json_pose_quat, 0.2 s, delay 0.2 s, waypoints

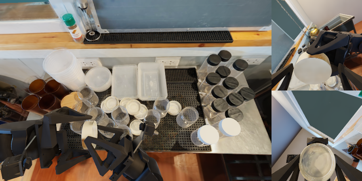R 461 -56 261, 47 75 46, 57 14 -81, 60. L 458 -43 260, 10 -99 -9, -82 -3 -57, 85. Camera 416 -168 576, 45 5 -89, 3 -100 -4
{"right": {"position": [0.461, -0.056, 0.261], "rotation": [0.755, -0.519, 0.036, -0.399], "gripper": 0.060}, "left": {"position": [0.458, -0.043, 0.260], "rotation": [0.281, 0.376, -0.636, 0.612], "gripper": 0.085}}

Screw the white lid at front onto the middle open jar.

{"right": {"position": [0.460, -0.060, 0.258], "rotation": [0.752, -0.522, 0.035, -0.401], "gripper": 0.046}, "left": {"position": [0.459, -0.045, 0.262], "rotation": [0.278, 0.377, -0.637, 0.612], "gripper": 0.086}}
